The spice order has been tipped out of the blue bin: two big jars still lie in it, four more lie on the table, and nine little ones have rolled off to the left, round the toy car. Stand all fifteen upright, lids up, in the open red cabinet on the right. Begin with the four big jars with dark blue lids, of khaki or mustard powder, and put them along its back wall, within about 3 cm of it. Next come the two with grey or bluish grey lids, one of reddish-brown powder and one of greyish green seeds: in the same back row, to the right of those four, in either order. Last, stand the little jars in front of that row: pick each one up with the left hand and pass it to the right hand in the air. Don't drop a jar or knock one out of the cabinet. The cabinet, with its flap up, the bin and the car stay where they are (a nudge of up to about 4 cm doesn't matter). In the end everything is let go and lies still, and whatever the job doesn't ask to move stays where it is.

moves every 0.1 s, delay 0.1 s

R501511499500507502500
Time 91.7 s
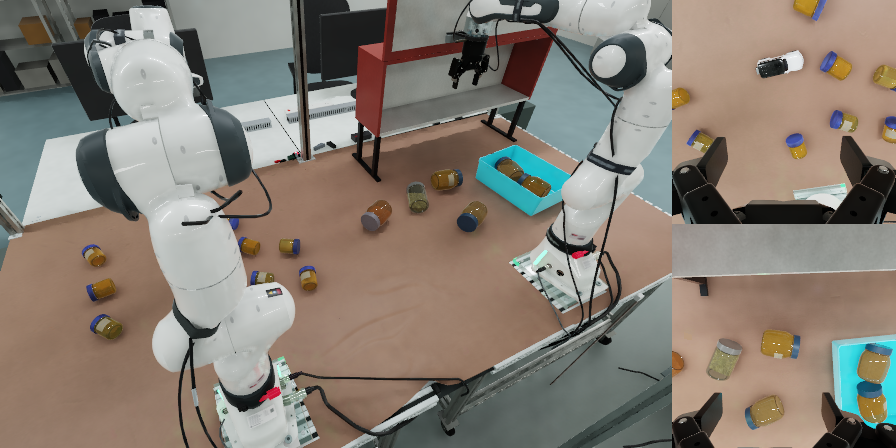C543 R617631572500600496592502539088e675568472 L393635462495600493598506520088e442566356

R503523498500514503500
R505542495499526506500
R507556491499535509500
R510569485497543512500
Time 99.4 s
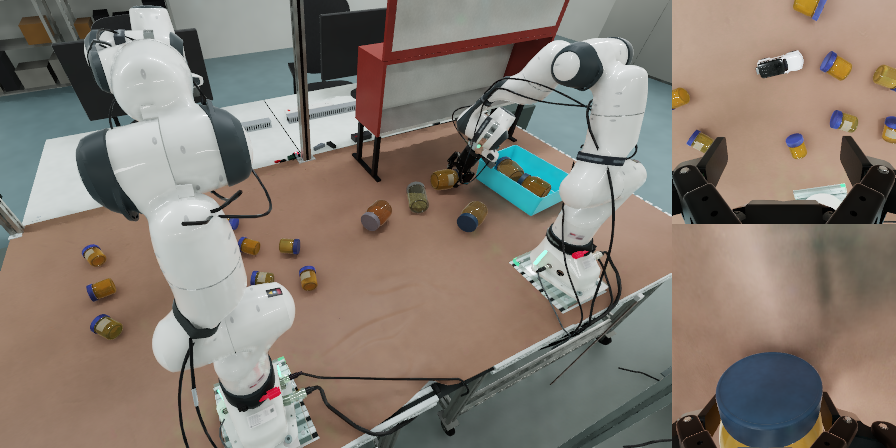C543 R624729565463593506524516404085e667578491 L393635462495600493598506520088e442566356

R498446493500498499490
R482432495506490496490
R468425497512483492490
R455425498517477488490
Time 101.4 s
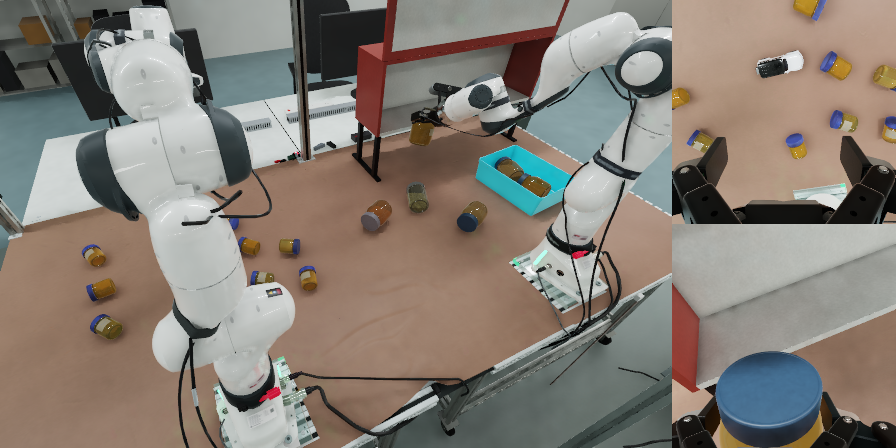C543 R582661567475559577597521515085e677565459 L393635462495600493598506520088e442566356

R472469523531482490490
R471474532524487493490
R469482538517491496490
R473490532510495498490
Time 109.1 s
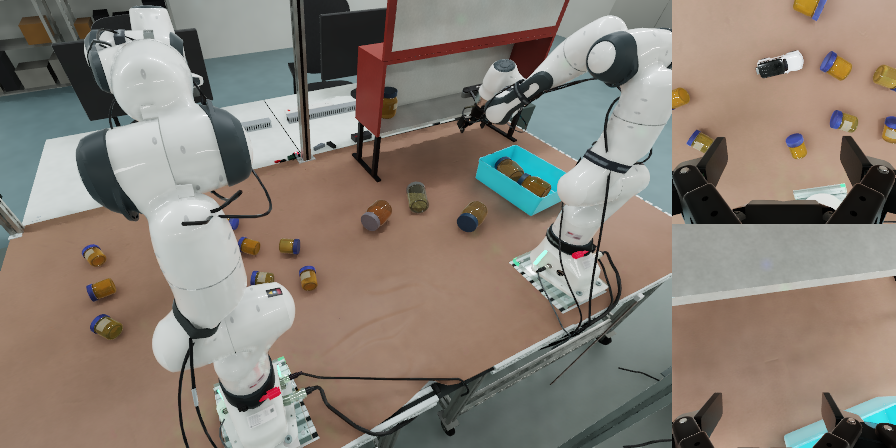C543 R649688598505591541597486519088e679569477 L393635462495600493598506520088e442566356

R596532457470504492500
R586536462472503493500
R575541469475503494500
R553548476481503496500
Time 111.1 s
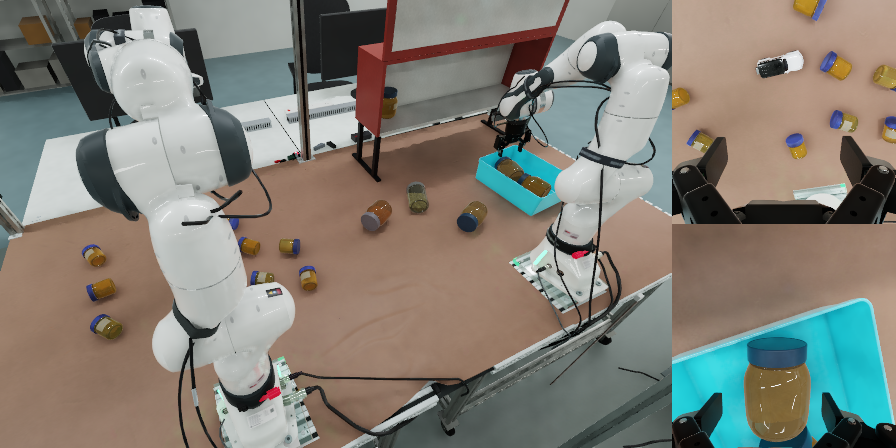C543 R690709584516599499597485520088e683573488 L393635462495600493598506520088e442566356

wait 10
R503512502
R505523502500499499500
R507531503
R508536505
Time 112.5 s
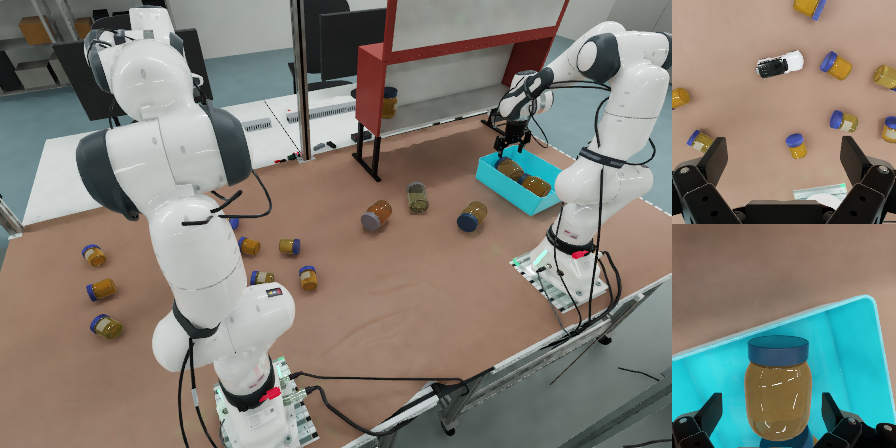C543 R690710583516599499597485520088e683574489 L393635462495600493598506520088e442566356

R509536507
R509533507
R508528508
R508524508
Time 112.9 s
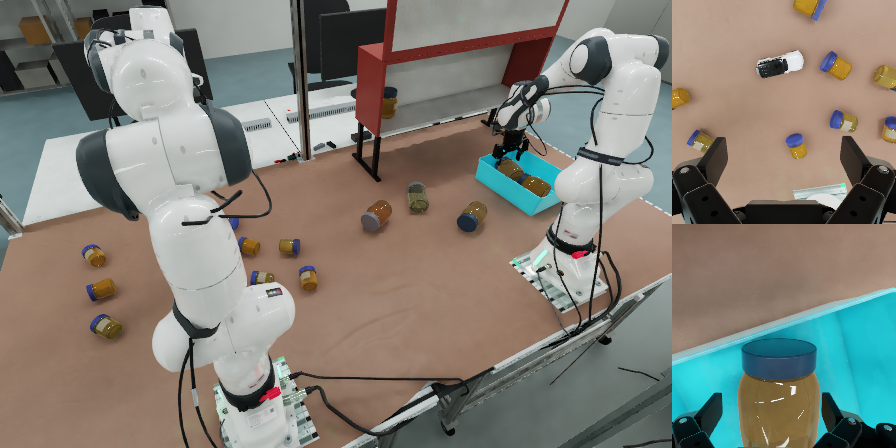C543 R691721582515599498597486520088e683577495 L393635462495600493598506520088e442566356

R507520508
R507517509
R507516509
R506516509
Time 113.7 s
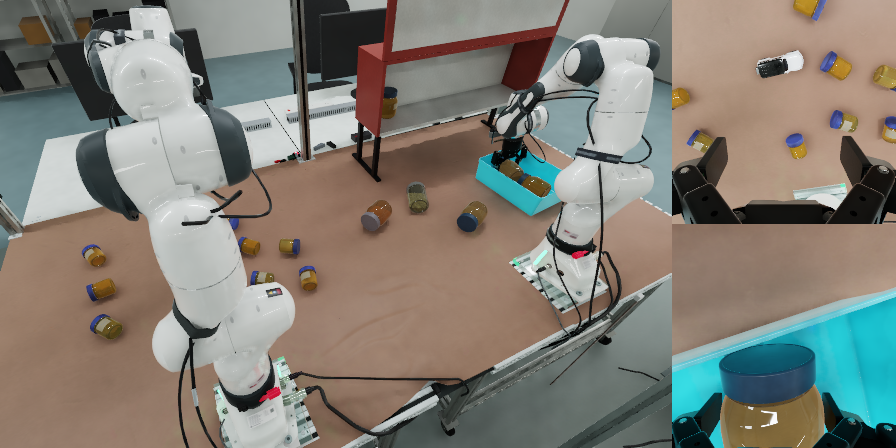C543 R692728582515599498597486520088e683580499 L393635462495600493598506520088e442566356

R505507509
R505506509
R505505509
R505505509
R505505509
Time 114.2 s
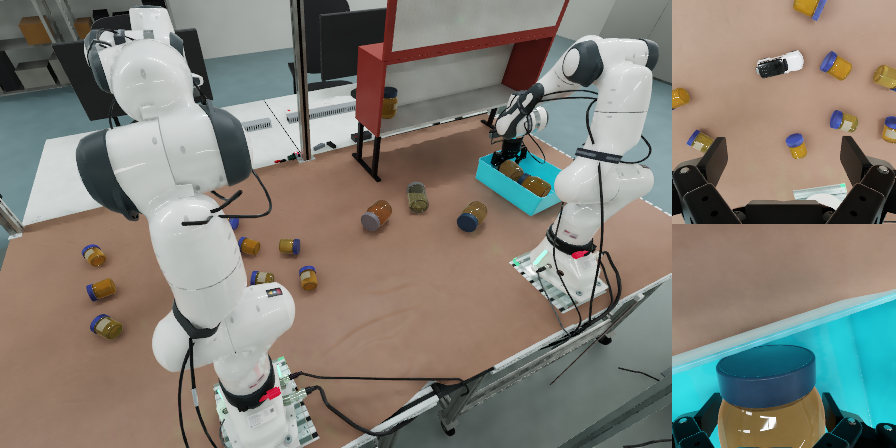C543 R692729582515599498597486520088e683581500 L393635462495600493598506520088e442566356

R505504508
R504503506
R503501504
R502500502
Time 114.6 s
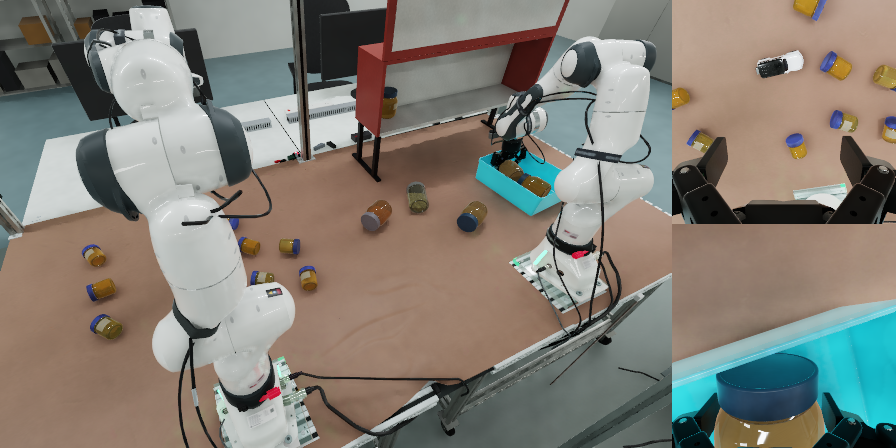C543 R693730584515599499597485521088e682582501 L393635462495600493598506520088e442566356

hold
R500498499
R500498498
R500499498
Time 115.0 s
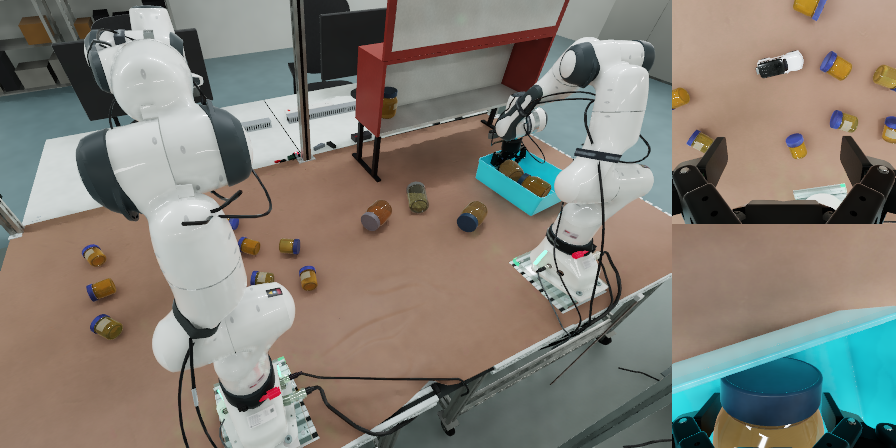C543 R694730585516599500596484522088e682582502 L393635462495600493598506520088e442566356

R500499498
R500499498
R500499498
R500499498
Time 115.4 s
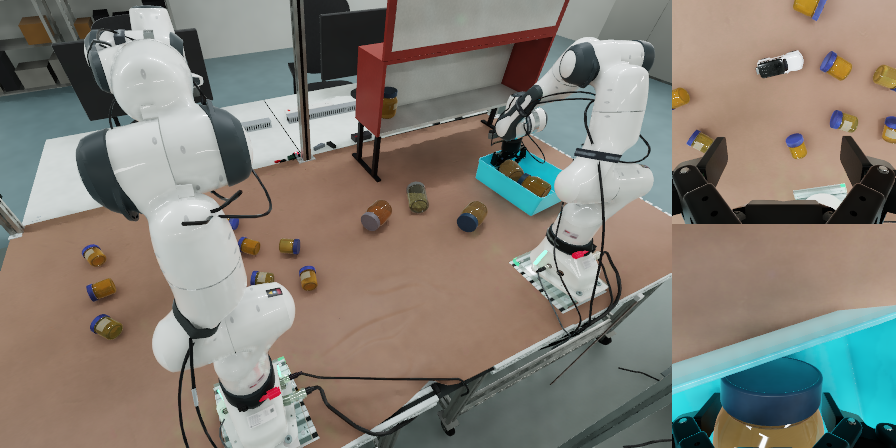C543 R694730585516599500596484521088e682582502 L393635462495600493598506520088e442566356

R500499498
R500499498
R500499498
R500499498
R500499498
R500499498
R500499498
R500499498
R499498498
R499498499
R499498500
R499498500
R499498500501501501500
R499498499501503501500
R499499500501504501500
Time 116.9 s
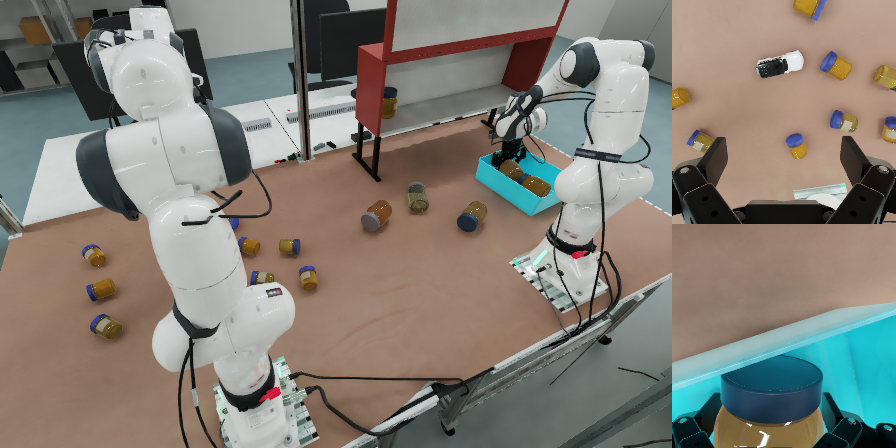C543 R694730584516599500597484520088e682582501 L393635462495600493598506520088e442566356

R499500500501505500500
R499500500501503500500
hold
R499500500500501501494
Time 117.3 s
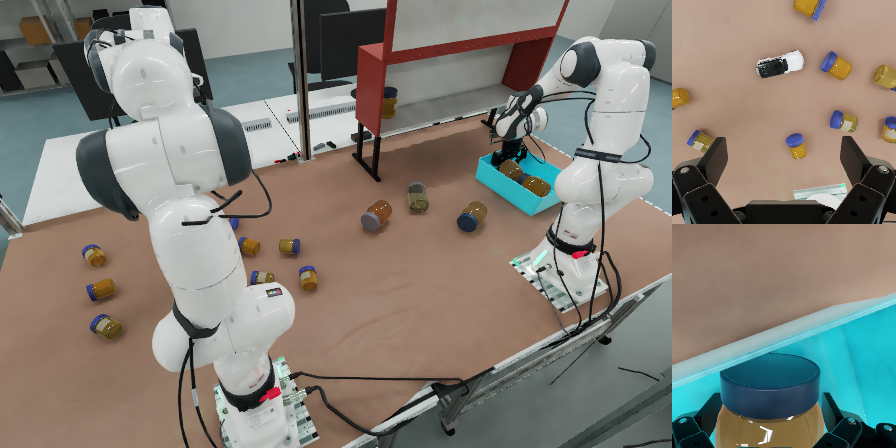C543 R694730584516599500597484517088e682582501 L393635462495600493598506520088e442566356

R499499501500501501494
R499499501500501501460
R499498501500500501460
R498490499500500501460
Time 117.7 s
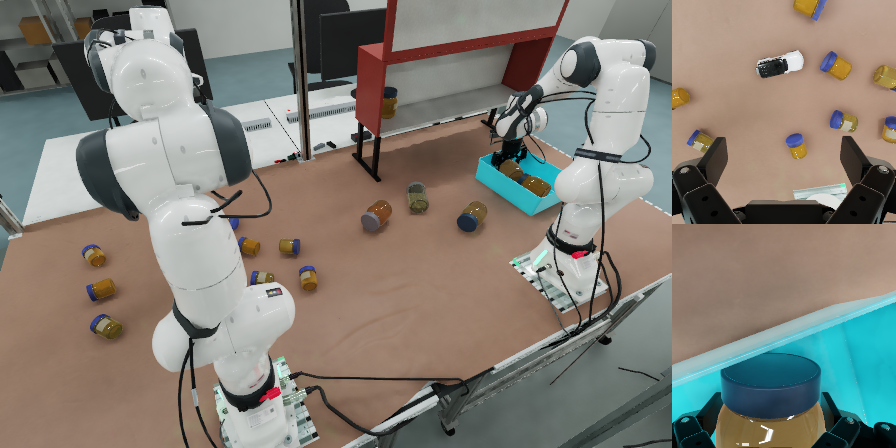C543 R694730584516599500597484517086e682581501 L393635462495600493598506520088e442566356

R497481498500500501460
R496464495
R495448492
R491430488501499504490
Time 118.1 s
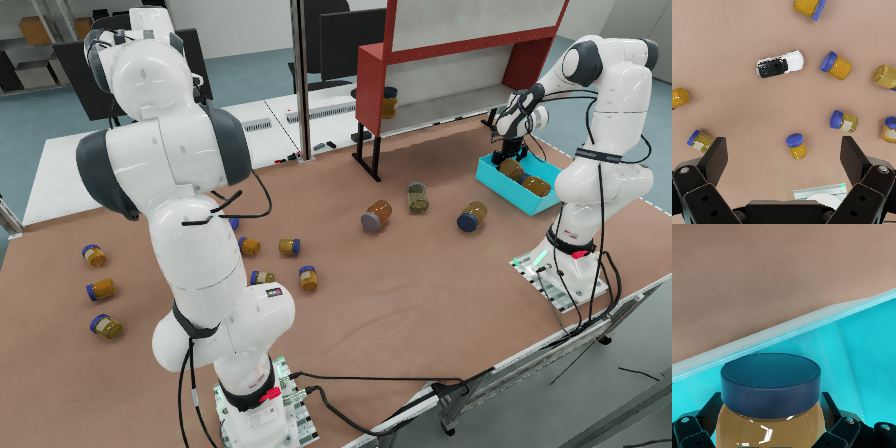C543 R693726584516599500597484517086e683580498 L393635462495600493598506520088e442566356

R487418486503498507490
R481424487507496516490
R476435488511493524490
R476452491513492528490
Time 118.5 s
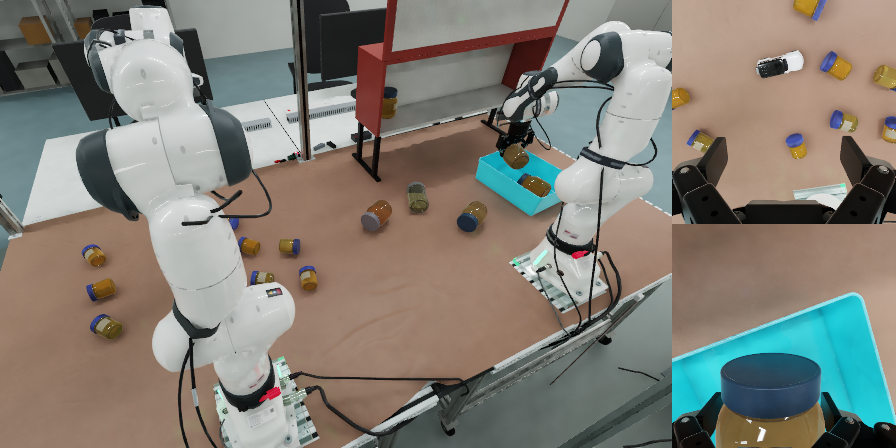C543 R689704582505600506598494517086e685571482 L393635462495600493598506520088e442566356

R479465495516491529490
R479471501518491527490
R478472505520491526490
R474467509522492525490
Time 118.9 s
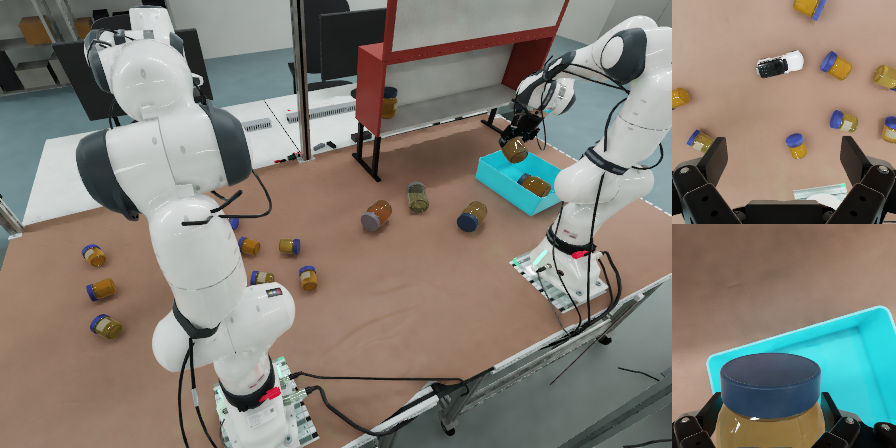C543 R682696580478596519595518525086e687567471 L393635462495600493598506520088e442566356

R470460511524492524490
R465452514527493523490
R459446514528493522490
R452439514530493521490
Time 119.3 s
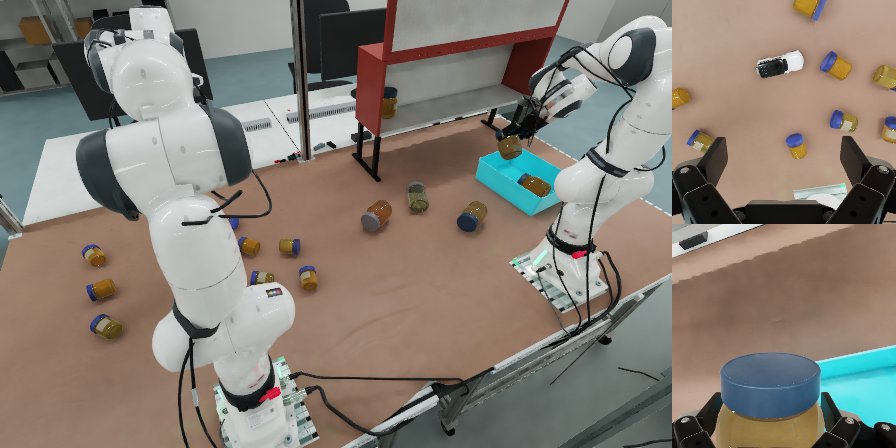C543 R673688582452579539586534538086e688565464 L393635462495600493598506520088e442566356

R448435515532493520490
R444434516534493518490
R443434516535493517490
R440437517537493514490
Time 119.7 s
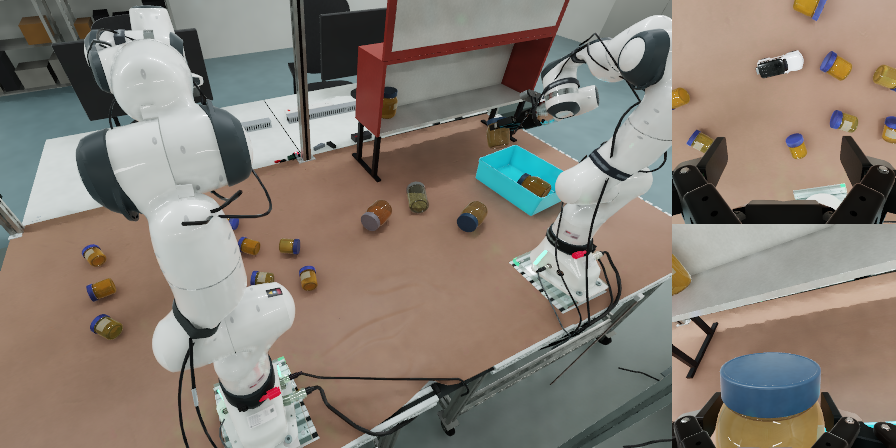C543 R657674585436554555576536554086e689565459 L393635462495600493598506520088e442566356

R439440519539493512490
R435444522540494509490
R432447525541495507490
R433455531537497504490
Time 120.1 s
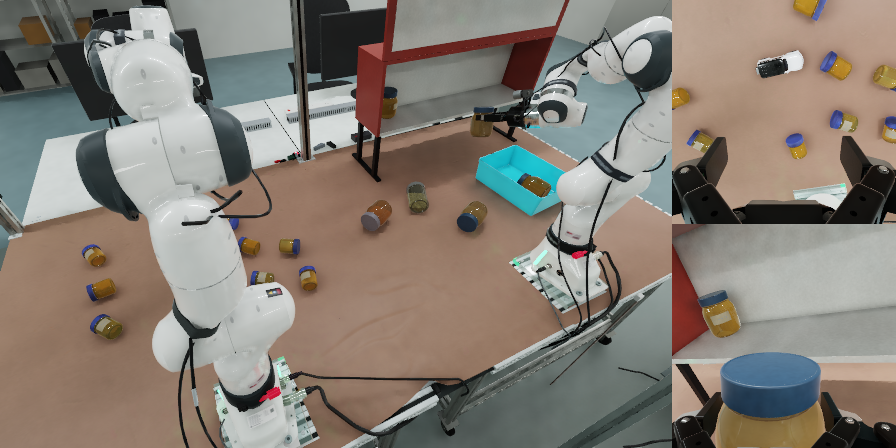C543 R638660587427525564568520570086e688565458 L393635462495600493598506520088e442566356

R434464537532499503490
R446476542523500502490
R455483546516501501490
R472487541510502501490
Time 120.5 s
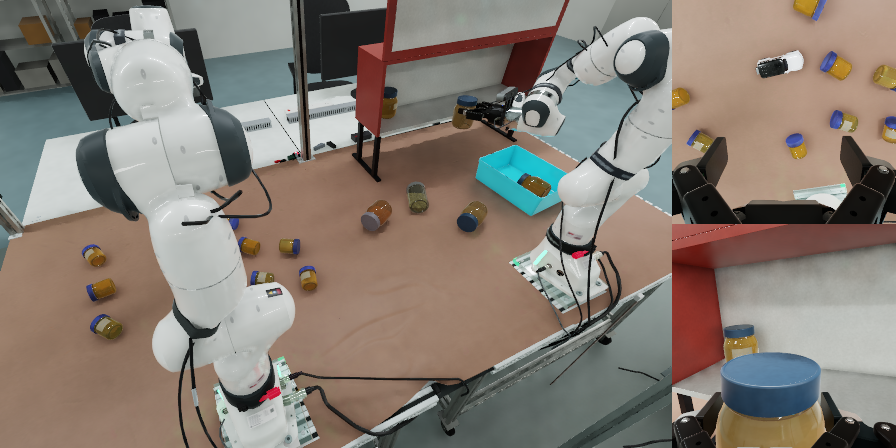C543 R621654591425508565566505575086e685565463 L393635462495600493598506520088e442566356

R484487535508503501490
R492486527507503502490
R496485522506503502490
R496484520506503502490
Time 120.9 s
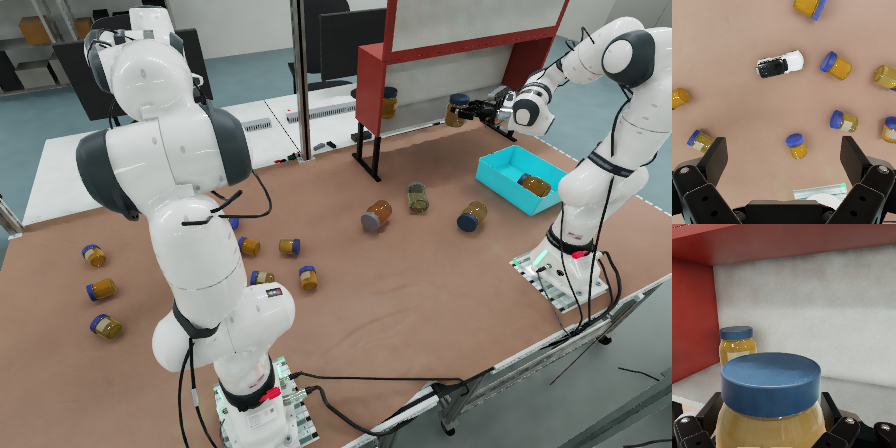C543 R618655595425508565566503575086e683566468 L393635462495600493598506520088e442566356

R496484519506503502490
R496487517505502502490
R497493512503501501490
R499499508
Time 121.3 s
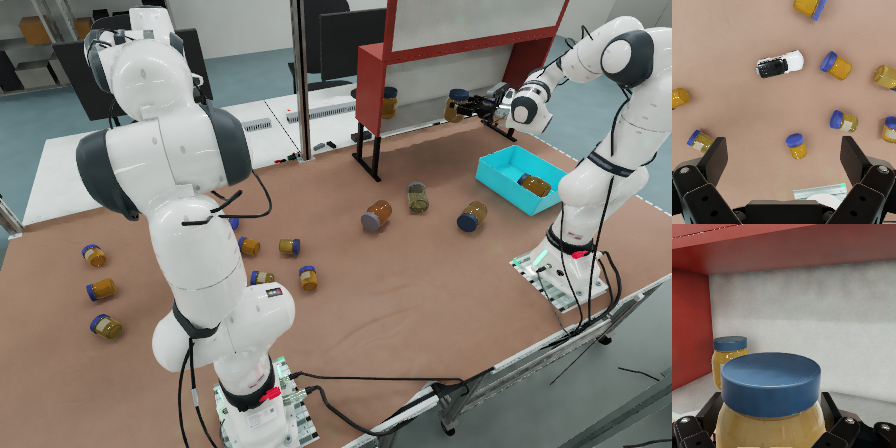C543 R617651598426504567567501574086e682566469 L393635462495600493598506520088e442566356

R501502504
R502502501
R502500499
R501498498
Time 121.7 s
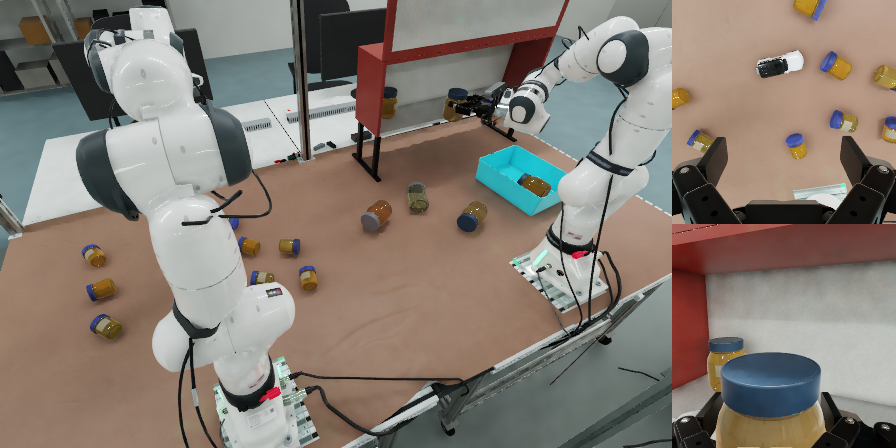C543 R617652601426503568568500574086e681567471 L393635462495600493598506520088e442566356

R500498497
R500498497
R500498497
R501498497
R501498498
R501498498
R501498498
R501498498
R501498498
R501498498
R501498498
R501499498
R501500497
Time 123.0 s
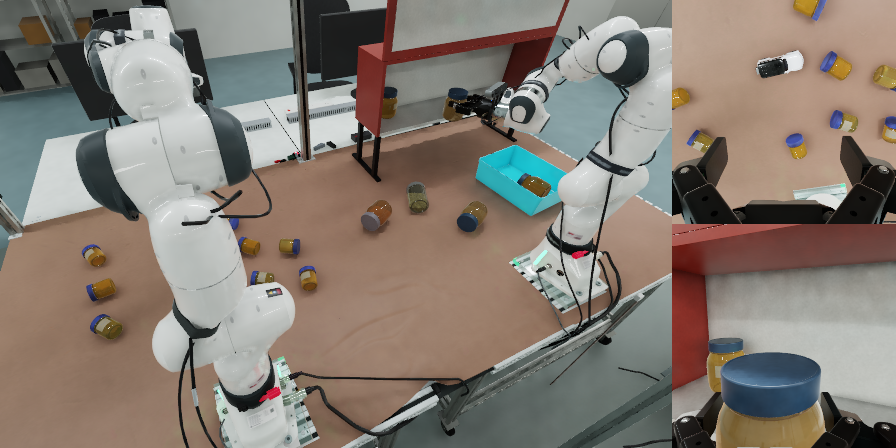C543 R617651600426503568568500574086e681567471 L393635462495600493598506520088e442566356

R501501498
R501501498
hold
hold
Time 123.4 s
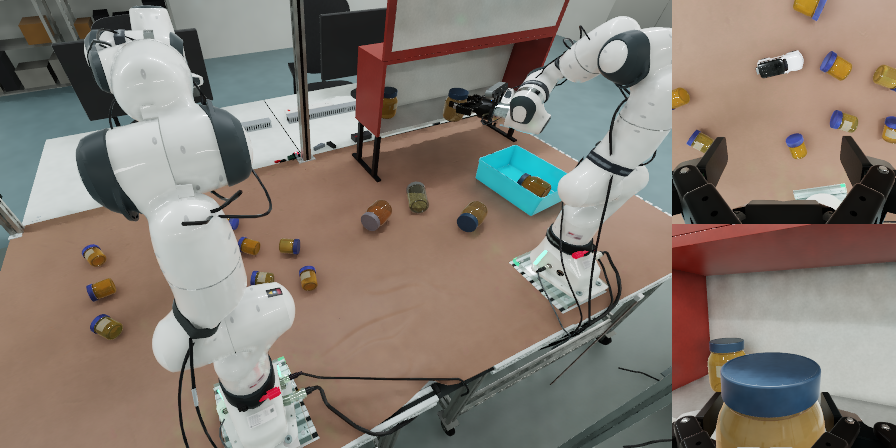C543 R617651600426503568568500574086e682567470 L393635462495600493598506520088e442566356

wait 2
R492501508
R484502515
R470503528
R457506540
R446513551
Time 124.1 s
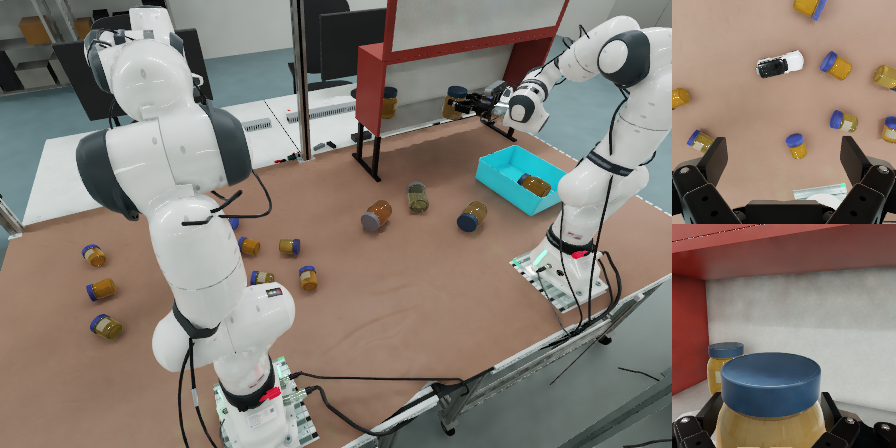C543 R615649602427501568568501573086e681567471 L393635462495600493598506520088e442566356

R439519557
R437523561
R438524563
R440524563
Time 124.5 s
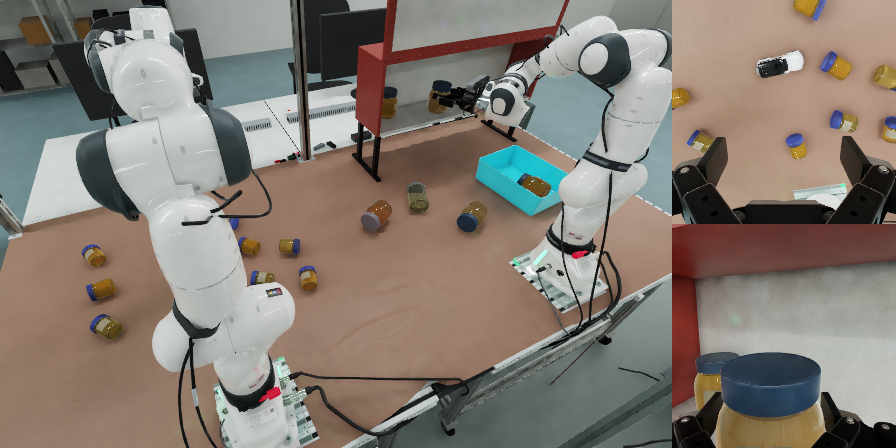C543 R599649615426501567567501574086e674572483 L393635462495600493598506520088e442566356

R442522562
R448524555
R454527548e462540541
R467529536e467534531
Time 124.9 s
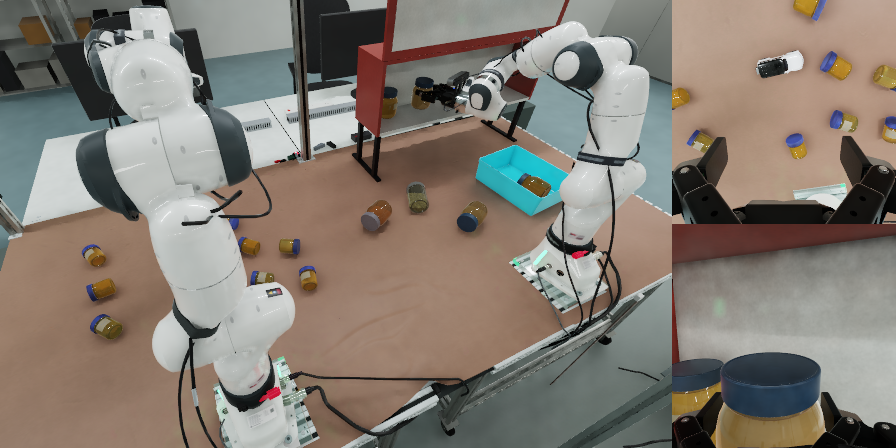C543 R585651628426501567567500574086e666580494 L393635462495600493598506520088e442566356

R477531526
R486530518
R491527514
R494521511
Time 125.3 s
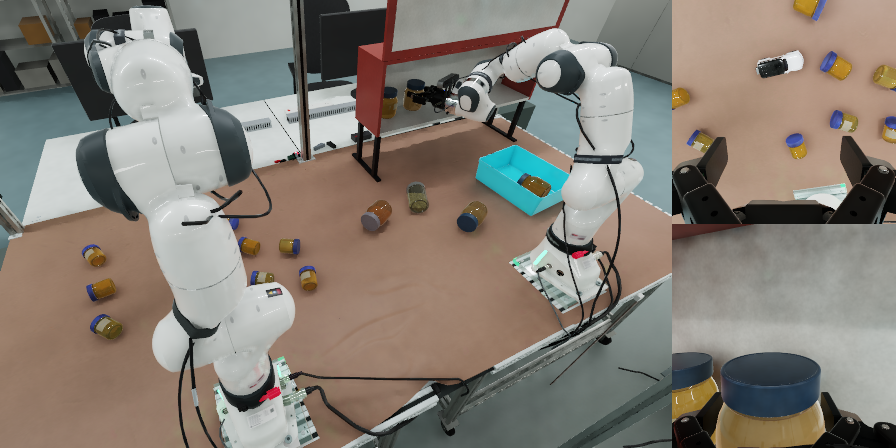C543 R581656632426502567567500574086e662584499 L393635462495600493598506520088e442566356

R494517510
R493514509e483512505
R493513509e482512504
R492514508
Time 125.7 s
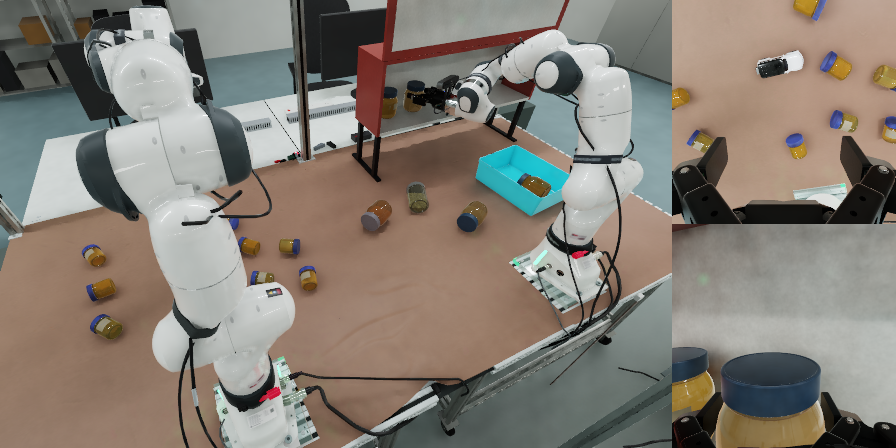C543 R582657633427503568568500573086e660585499 L393635462495600493598506520088e442566356

R490514506
R491513506500499500514
R495510506
R499505505
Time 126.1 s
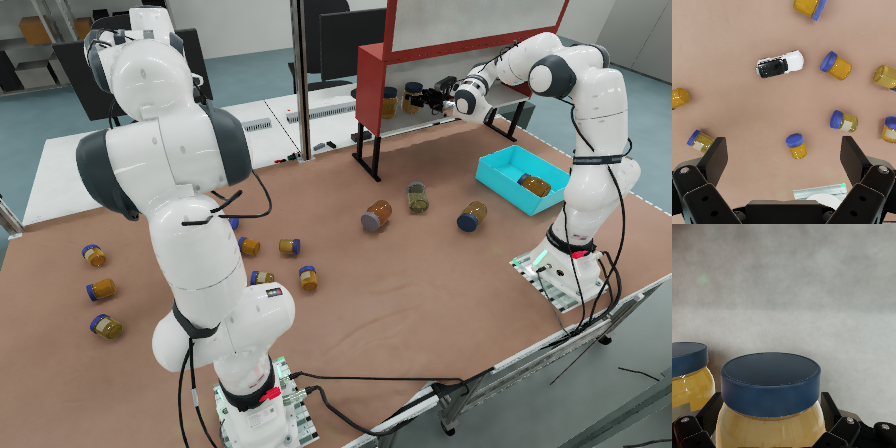C543 R579659634426502567567500574087e658587500 L393635462495600493598506520088e442566356

R502504503
R503506499
R503506498
R503506498
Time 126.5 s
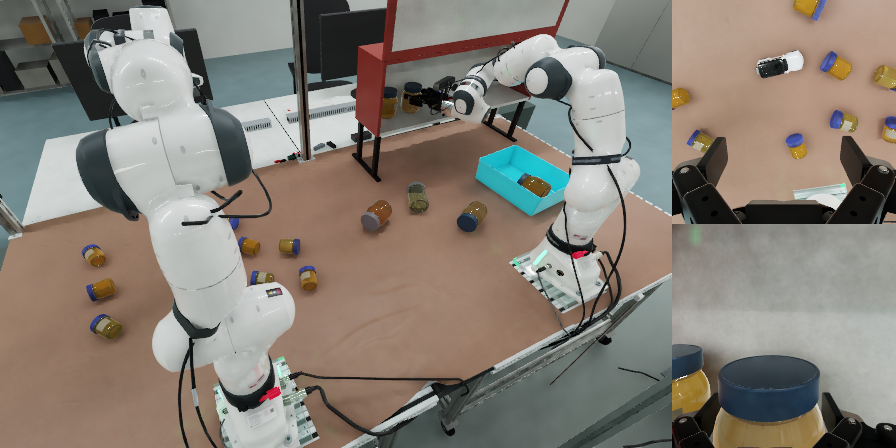C543 R578659635426501567567500574088e657588501 L393635462495600493598506520088e442566356

R503506497
R503506497
R503505497
R502503497
R505501494
R509499490
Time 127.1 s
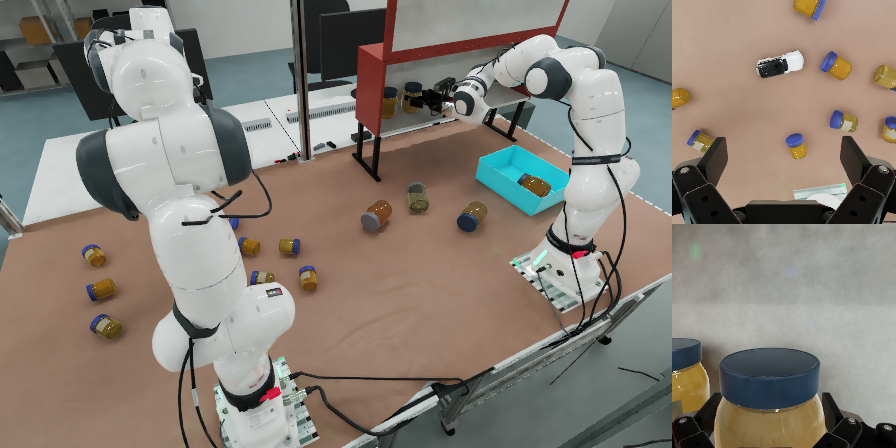C543 R579661635426503568568500574088e657588500 L393635462495600493598506520088e442566356

R519497481
R528494472
R540492454500498497500e521465465
R548491439499497493500e530457454
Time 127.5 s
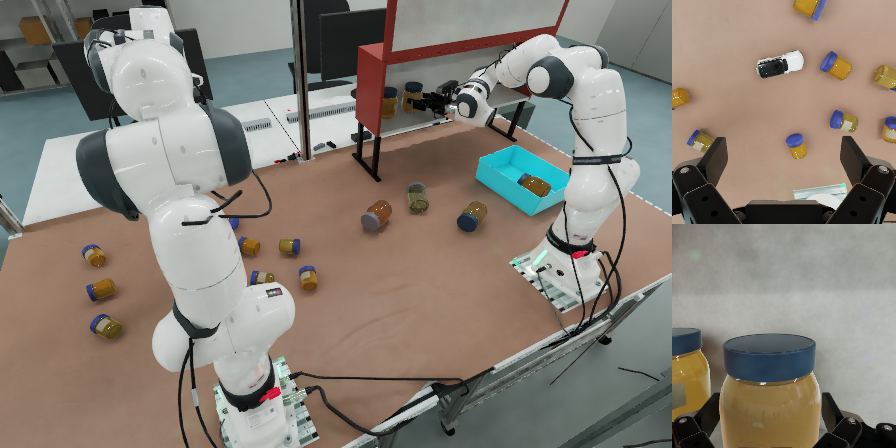C543 R584664633427505568568501573088e658586499 L393635462495600493598506520088e442566356

R547495423495492483500
R542498410491487475500
R536501407489483470500
R531501408488481469500
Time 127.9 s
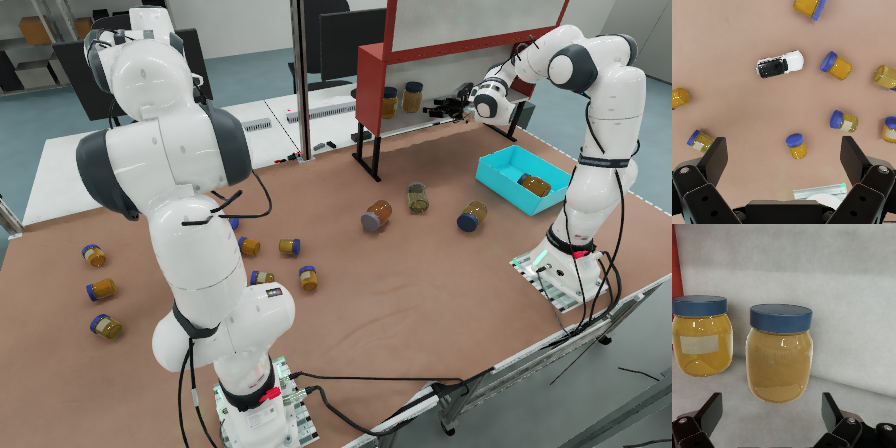C543 R599668616426524563564495577088e665576488 L393635462495600493598506520088e442566356

R527507409491480468500
R523514410493479466500
R519522408496476465500
R515526407498475465500
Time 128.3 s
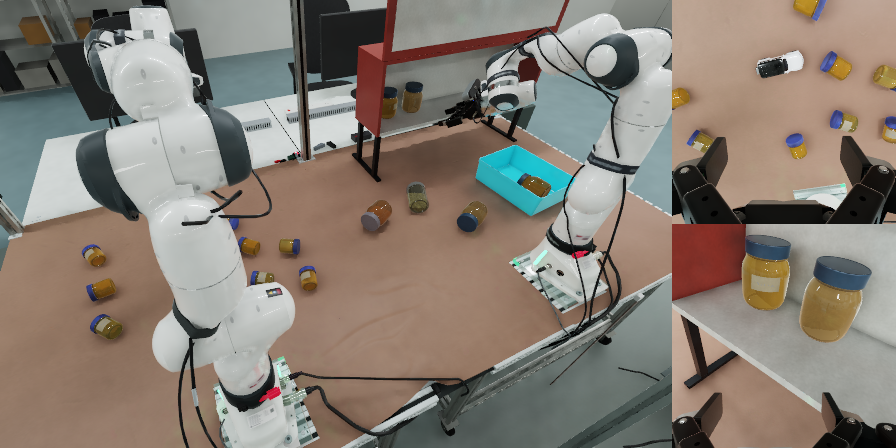C543 R608672593430556545545485588088e675568473 L393635462495600493598506520088e442566356

R512529407501473465500
R511530407504471465500
R511529408505469465500
R512528409505468466500
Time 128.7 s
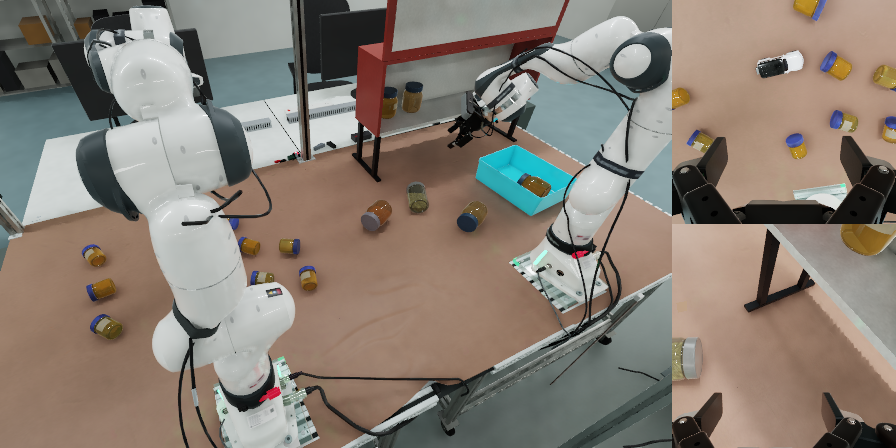C543 R612684568447580527514477596088e681565463 L393635462495600493598506520088e442566356

R516526411504467467500
R520524414503467467500
R524520415501466468500
R527516418500466467500
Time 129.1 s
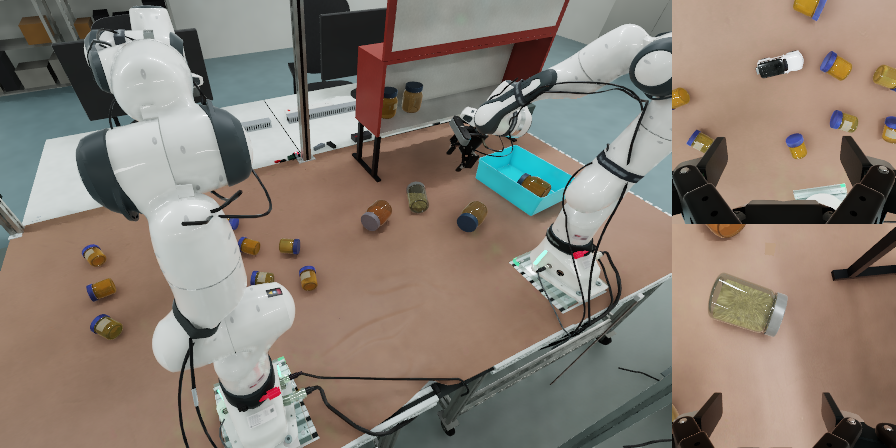C543 R613695541470594514474478594088e684564453 L393635462495600493598506520088e442566356

R530513421499465467500
R533511423498465467500
R534515431497468469500
R534521438497470471500e500501488
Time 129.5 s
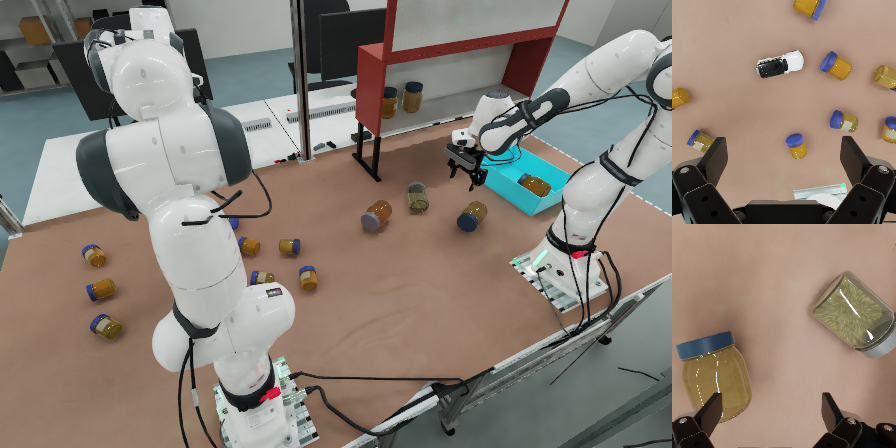C543 R619703513501600501435500576088e684565444 L393635462495600493598506520088e442566356

R529527456499478478500e493500503
R523532470500484485500
R516525486500490490500
R510517496500494494500
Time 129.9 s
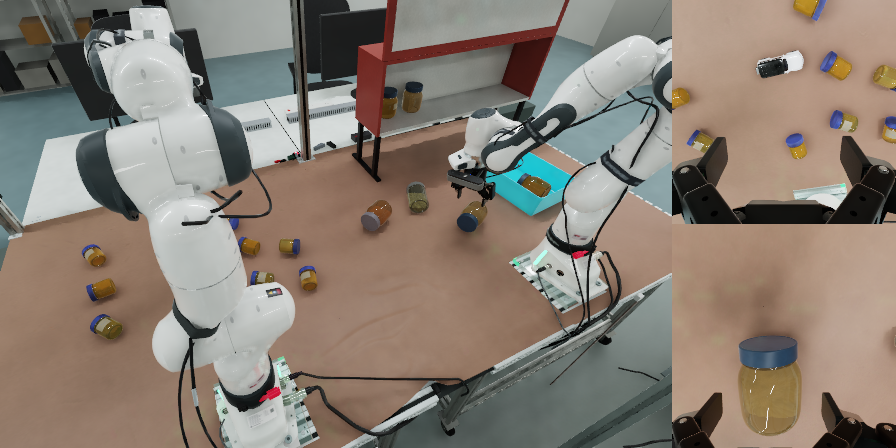C543 R626710500518598499424514564088e683565443 L393635462495600493598506520088e442566356

R505508503501496496500
R502503506502496497500
R502501507503496498500
R502500507503496498500
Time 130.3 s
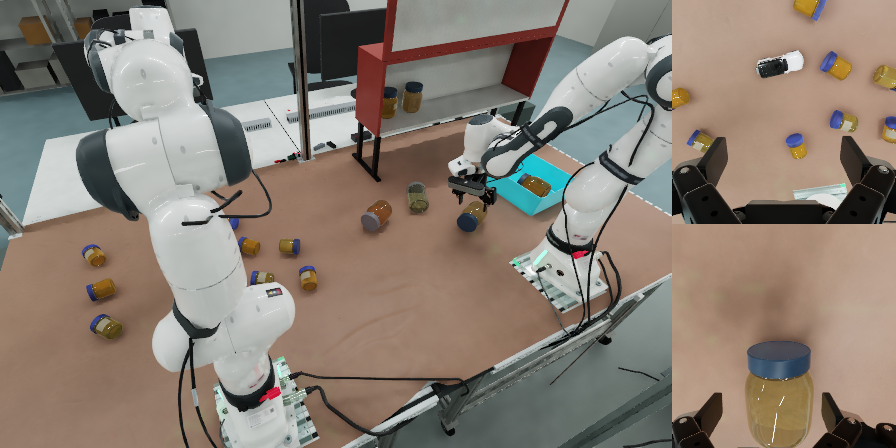C543 R626712499519598498424516563088e681565445 L393635462495600493598506520088e442566356

R502500506503497498500
R501500504502498498500
R500501503
hold
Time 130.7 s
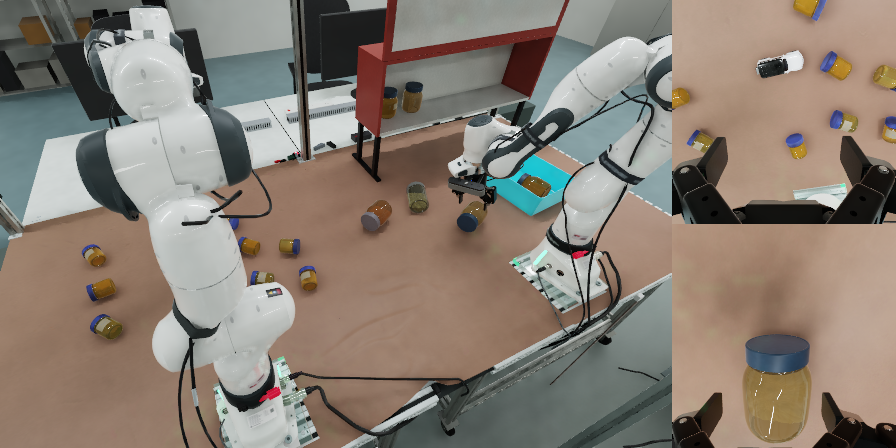C543 R627712500521598501422515561088e681565445 L393635462495600493598506520088e442566356

hold
hold
hold
hold
